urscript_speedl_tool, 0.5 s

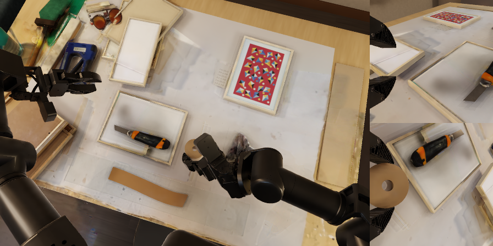R 34 919 192, -38 77 51, 80 0 60, 68. L -318 880 424, 73 62 29, -57 79 -23, 47. Camera 1007, 0 95 30, 100 0 0

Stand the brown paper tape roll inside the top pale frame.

speedl(in_tool([0.194, -0.041, 0.170, 0.06, 0.01, -0.06]), a=5) # right
rq_move(190) # right
speedl(in_tool([0.000, 0.000, 0.000, 0.00, 0.00, 0.00]), a=5) # left
rq_move(140) # left
